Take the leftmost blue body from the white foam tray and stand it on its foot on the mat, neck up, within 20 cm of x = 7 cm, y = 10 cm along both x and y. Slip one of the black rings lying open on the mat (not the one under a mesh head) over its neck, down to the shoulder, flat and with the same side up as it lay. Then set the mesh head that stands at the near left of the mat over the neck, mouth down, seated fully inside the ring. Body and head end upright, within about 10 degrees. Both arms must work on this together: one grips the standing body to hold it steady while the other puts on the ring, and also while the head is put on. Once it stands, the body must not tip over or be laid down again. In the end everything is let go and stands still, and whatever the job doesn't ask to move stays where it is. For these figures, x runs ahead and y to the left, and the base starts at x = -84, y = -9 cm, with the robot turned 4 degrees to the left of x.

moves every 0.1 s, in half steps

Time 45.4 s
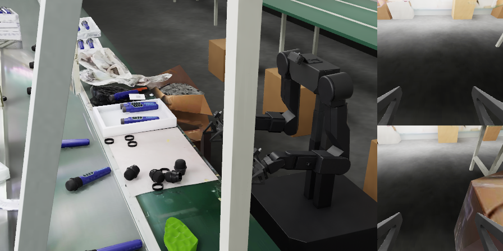C524 R525781838413537469467503594099e636778886 L561778728411534470468502595099e678778758

R500484500502500494465 L500486500503500492462 B500500498
R503468499503500486465 L504474501505500485462
R497424497503502484478 L496428499508498484476
R491390495506502481500 L492398497509498480500
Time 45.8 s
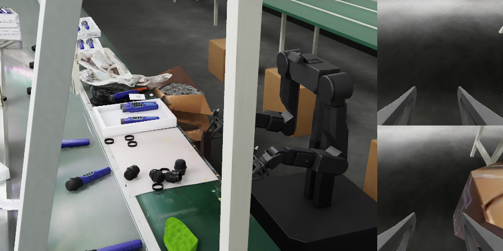C524 R527778838421555472469503595062e631778884 L563776729420553472467500595059e673778756

R489372494506502481500 L488378498509498480500
R489370494506502481500 L491380497508498477500
R491376497507502479500 L488382498508498477500
R486380497507502479500 L487386495508498475500
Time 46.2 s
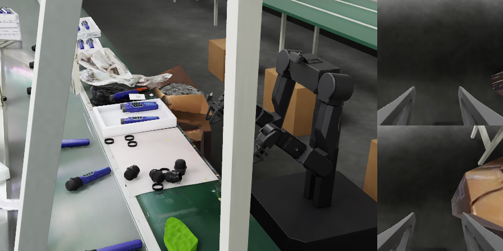C524 R526756837434571475473509596063e607772882 L560756731432570480465493594060e653772744

R480386497508502477500 L480394497508500475500
R488410530533496465500e172056750 L506420475494502449500e388066115
R488426547536506449500e252064652 L515434469503494436500e380074250
R479430575541516440500e329094592 L519438458504484427500e396112353
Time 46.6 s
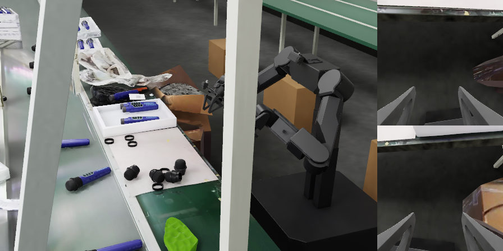C524 R524740826443575466462513591063e568739905 L553741739437577493475489596060e636736701

R452426604545526441500e399144561 L511432430499476430500e423166423
R425410601541528453500e454216529 L486418423498476442500e444238477
R410416565529522464500e484304492 L454420448499482460500e450318517
R412434529518516472500 L439438475505488468500
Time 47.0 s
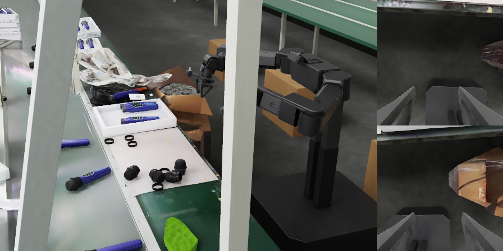C524 R515723839476597490472503596063e554682911 L551727732477597494463497593060e622682694

R435472512511510474500 L448468499508496471500
R443478506508508484500 L454476493504494482500
R458484507505508487500 L466476488502494488500
R464486507505506491500 L473482493501496490500
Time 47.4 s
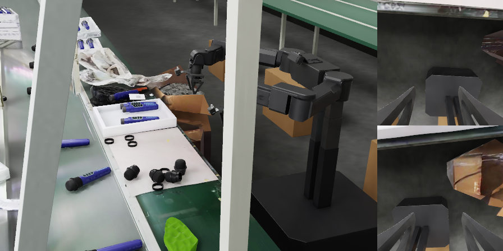C524 R507719840488599495475502597063e553671906 L545723732491600498462498592060e615672699

R474490502504504493500 L477488499501498492500
R481492500503504497500 L486490497
R485494499503504497500e501466479 L488492498501498496500e490466518
R485496499502502494500e501462477 L487492500503498492500e488460521
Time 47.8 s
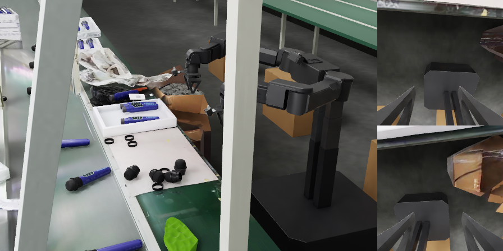C524 R505718840495600497475502597063e553666902 L543723733497600501461498592060e612666703

R476488502505502497500 L479484493495498496500
R478490501503504497500 L479486499499500496500
R483496501503504497500 L487494502502500494500
R490498499e502476482 L490494499e492474516
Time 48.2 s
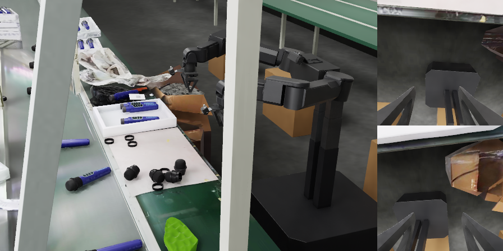C524 R502717840498600498476501597063e553662900 L540721733500600502460498592060e610663706

R492496497e503476486 L496494501e498474512
R491494501 L494490494
R492498497 L496496501
R494498498 L495496503
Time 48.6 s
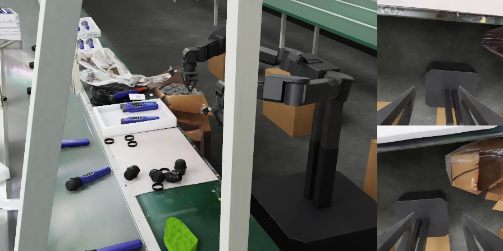C524 R502717841498600499477501597063e553660899 L540721732500600500460500592060e610660707

R495498496
R496500499
hold
hold
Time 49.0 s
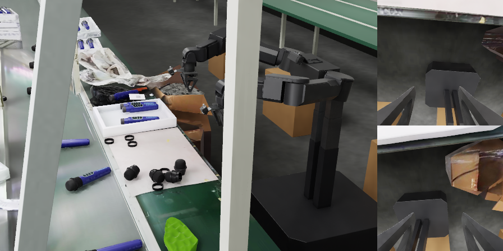C524 R502717840497600499477501597063e553660898 L540721732500600500460500592060e610660707

hold
B505502500
B509503500
B514505500
B518507500
B519508500
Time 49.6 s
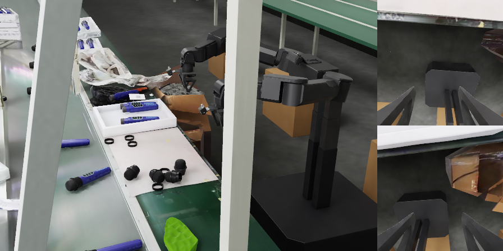C524 R499717839497600499477500597063e551660896 L537720731500600501460499592060e607660706

B519508500
B519508500
B519507500
B519507500
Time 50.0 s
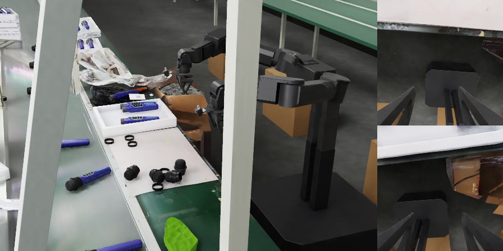C524 R496717836497600499477500597063e547660893 L534720728500600501460499592060e604660703

B519507500
B519507500
B519508500
B519508500
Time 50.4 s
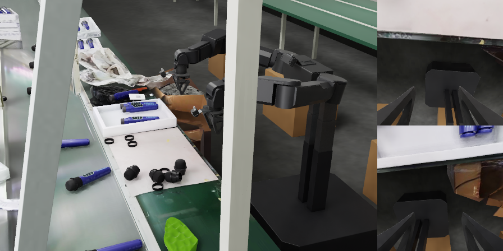C524 R492717832497600499477500597063e543660890 L530720724500600501460499592060e600660699

B519508500
B519508500
B519507500
B519507500
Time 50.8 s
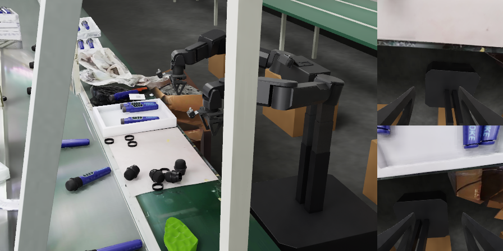C524 R488717829497600499477500597063e539660887 L526720721500600501460499592060e596660696

B519507500
B519507501
B519508500
B518508500
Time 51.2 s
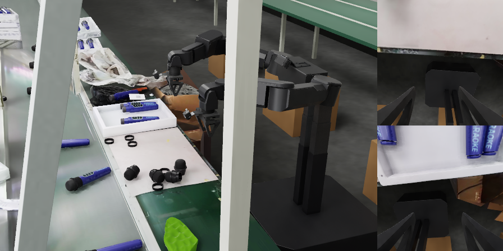C524 R484717826497600499477500597063e535660884 L522720718500600501460499592060e592660693

B518508500
B518508500
B519507500
B519507500
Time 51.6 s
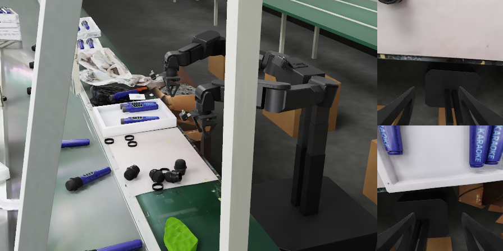C524 R480717823497600499477500597063e532660881 L518720715500600501460499592060e588660690

B519507500
B519507500
B519508500
B519508500
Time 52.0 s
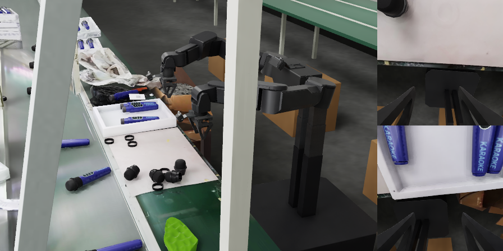C524 R477717820497600499477500597063e528660877 L514720712500600501460499592060e585660687

B519508500
B519508500
B519507500
B519507500
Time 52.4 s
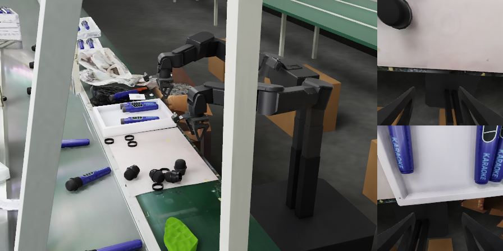C524 R473717817497600499477500597063e525660875 L511720709500600501460499592060e581660684

B519507500
B519508500
B519508500
B519508500
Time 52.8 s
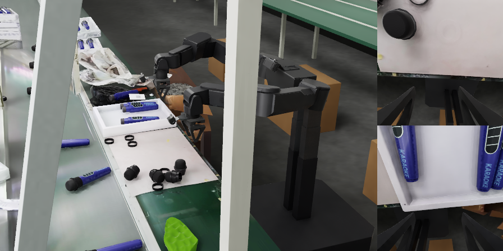C524 R469717813497600499477500597063e520660871 L507720705500600501460499592060e577660681

B519508500
B519507500
B519507500
B518507500
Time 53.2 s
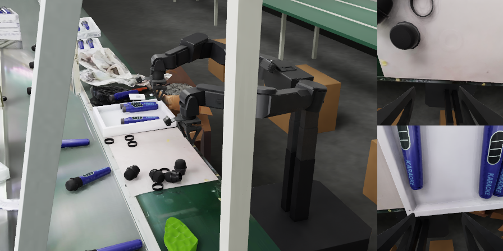C524 R466717811497600499477500597063e517660868 L503720703500600501460499592060e574660678

B518507500
B518508500
B519508500
B519508500
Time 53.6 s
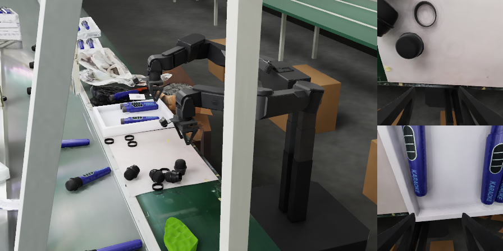C524 R462717808497600499477500597063e513660865 L500720700500600501460499592060e570660675

B519508500
B519507500
B519507500
B519507500
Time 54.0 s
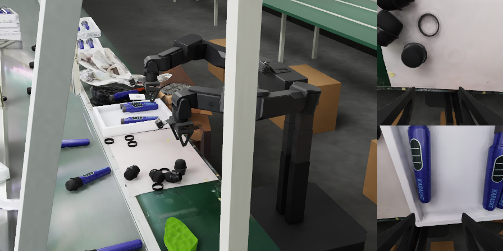C524 R458717804497600499477500597063e509660862 L495720696500600501460499592060e566660671

B519507500
B519508500
B519508500
B519508500
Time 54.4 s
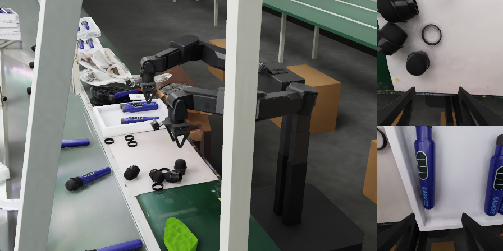C524 R454717801497600499477500597063e505660859 L492720693500600501460499592060e562660668

B519508500
B519507500
B519507500
B519507500
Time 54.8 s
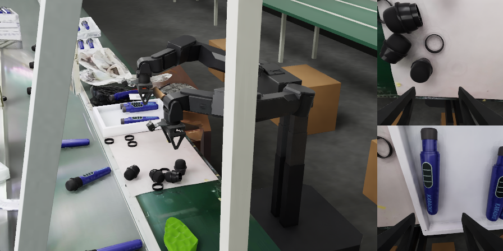C524 R450717798497600499477500597063e502660856 L488720690500600501460499592060e558660665

B519508500
B519508500
B519508500
B519508500
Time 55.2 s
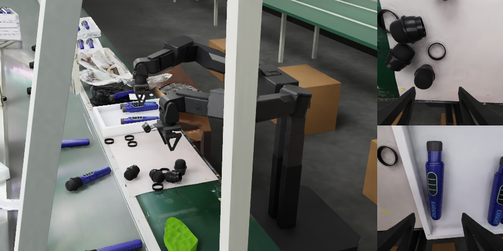C524 R447717795497600499477500597063e498660853 L484720687500600501460499592060e555660662

B518507500
B514506500
B509504500
B505502500
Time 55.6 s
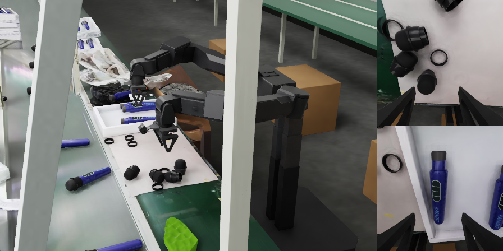C524 R443717792497600499477500597063e495660850 L481720684500600501460499592060e551660659

hold
hold
hold
R500520500500500500490 L498522499
R498540499500500500490 L496542499500498500500
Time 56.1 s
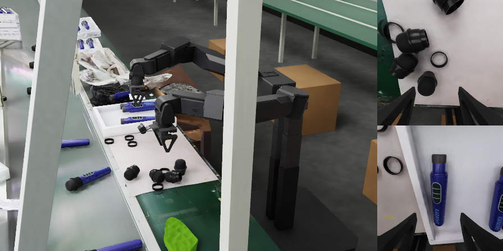C524 R442717792495600498477500597056e494660850 L480721684498600500460499592060e551661659

R502560501501498498495 L497568501501496498500
R506578502e492518493 L501592503502494494500e479534506
R508572503e492512491 L503592505504494493500e478532507
R506542508 L502552494497498495500
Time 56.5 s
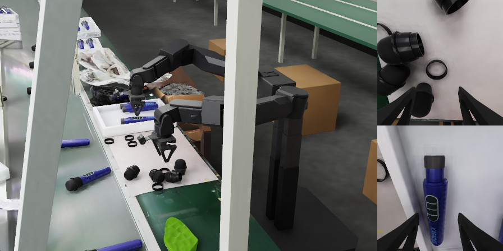C524 R441729793496600499477500597053e493663848 L479732684498600501458499591060e548664660

R507530498 L504548495
R508538496 L503552499
R510546497 L506560500502496494500
R509540499e495504490 L506552502
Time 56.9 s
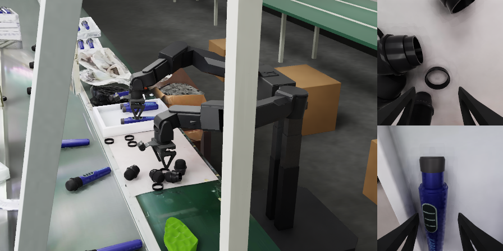C524 R441735793496600498477501597053e492665848 L479739684499600500457499590060e547668660

R507526498e499494491 L504536501
R506520502 L504532501
R504512493 L504532501
R505514491 L506536502e493514502
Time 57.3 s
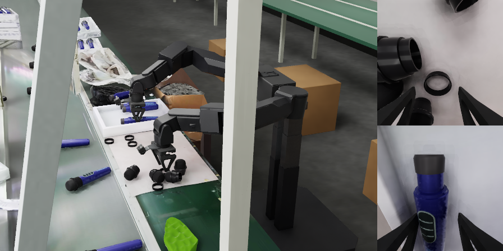C524 R441738793496600499477500597053e492665848 L478742684499600500457499590060e546670660

R507520492 L504534501
R507522492 L505530497
R508522494 L505528497
R508516494 L507528498
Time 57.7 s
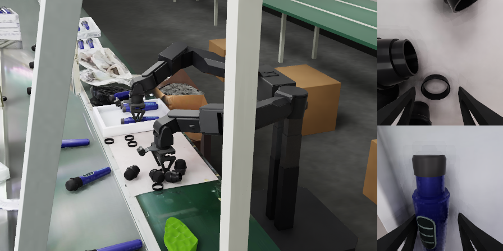C524 R441740793496600499477500597053e491666847 L478743684498600501456498590060e546670660

R506510494 L507524498
R506510494 L506520500
R506510494 L506520500
R506508496 L506520500
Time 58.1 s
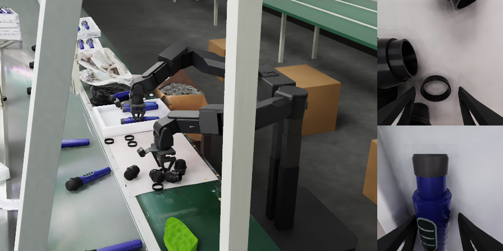C524 R442741793496600499477500597053e491667847 L478745684499600501456498590060e545671660

R503504497 L504516499
R503502497 L503508499
L501504498
hold
hold
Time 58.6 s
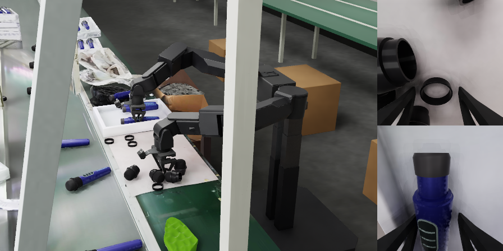C524 R442741793496600499477500597053e491667847 L479746684500600501456499590060e545672660

hold
hold
hold
R500500500498502499467 L500500500500500500475
R500500500498502499467 L500500500500500500475
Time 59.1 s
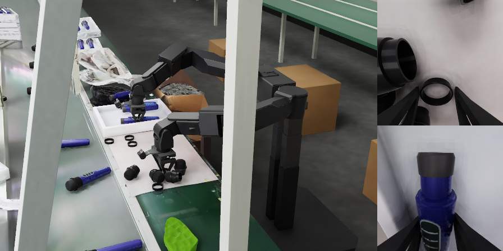C524 R442741793497600499477500597038e491667847 L479747684500600501456499590045e545672660

R499500502500500500480 L500500500500500500486
R499500502500500500485 L500500500500500500495
R499500502500500500485 L500500500500500500495
R499500502500500500485 L500500500500500500495
R500482500 L500478500500500500505
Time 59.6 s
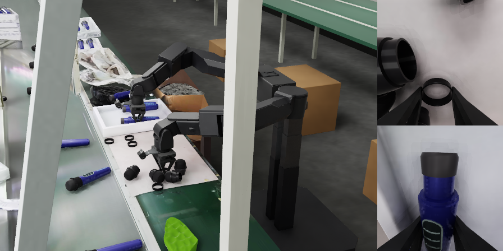C524 R442741793497600499477500597036e491667847 L479747684500600501456499590041e545672660

R500464500499500502490 L500458500
R503438492490494516490 L497416503499514504500
R501418484484490528490 L492378506498528506500
R511406480479486531490 L490356505497530508500
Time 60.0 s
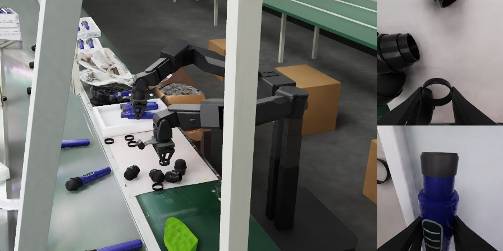C524 R442732790487599492473504596036e494664851 L479733685502600502467499594041e547664661

R513408479478486533490 L497362508498530506500
R518414479478486533490 L500370506498532506500
R518416477480484533490 L499368504498530506500e533414522
R518432479484486528490 L497382503498524506500e530420525
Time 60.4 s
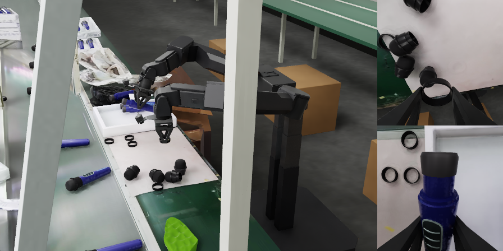C524 R444718786467592477464510593036e498662861 L480711688503600502491498600041e552650663

R518446479486490523490e515510530 L493394496496518507500
R515454480486490523490e510514527 L495410502499518504500
R514470484489492513490 L496438501501510504500
R518482485491492514490 L494426504497510508500
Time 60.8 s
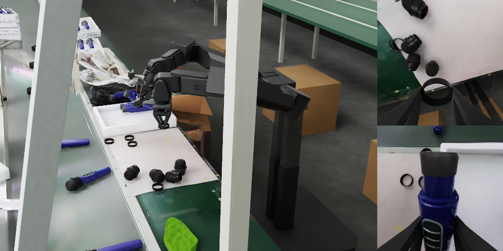C524 R446711783457584468458512590036e500663865 L479698689502600502503498600041e555640668

R517472474487492521490 L499422515499520504500
R525472475487490519490 L497414514496520505500
R531474466485488525490 L495426521496516507500
R534474457483488530490 L499448529499516504500
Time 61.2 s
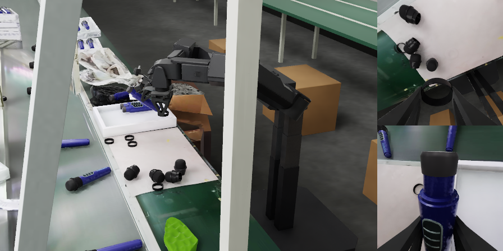C524 R449706777445572458451514586036e500666866 L479687693502600502517498598041e556631676

R548486445481484530490 L502468543499518502500
R551490437481482532490 L499472546497516503500
R554500434484484528490 L502478549499514504500
R556504428485484526490e471552467 L503486554501514503500
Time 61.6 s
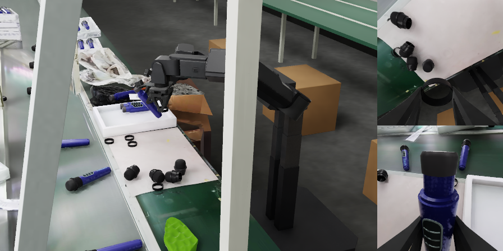C524 R455705767434553447443512582036e498673865 L478686700502600500526499597041e555629680

R547500442490484518490e477540473 L505484542501512503500
R548506446487484514490 L508490545501514503500e498502499
R540494444482488528490 L509494549501516503500e496504499
R539500454490488518490 L509496543502512501500
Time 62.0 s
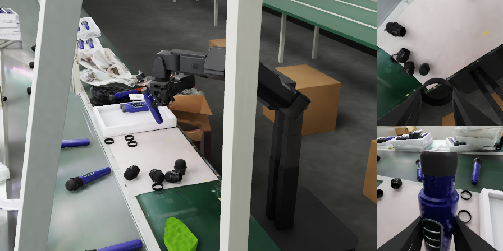C524 R460705758430537439438510577036e494680860 L477683707499600500532500595041e554629681

R550514447491484514490 L509510541501512496500
R542500445485488527490 L509510549501516496500
R538508456490490516490 L507506542501512498500
R547520448494486513490 L509506543501512498500
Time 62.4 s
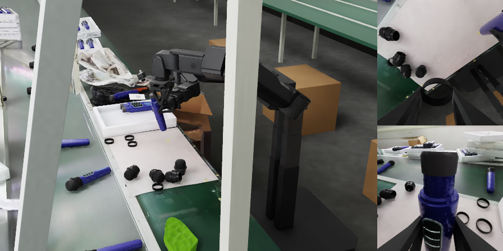C524 R468707748431522431430507572036e490688851 L477684713500600499538501592041e552629684

R541506446487488521490 L509506541503514499500e490510499
R542514445490488516490e483546444 L509506543503512499500e488512498
R543524449490488518490e489554452 L508510551501514498500
R530524460486490523490 L509508556499518497500
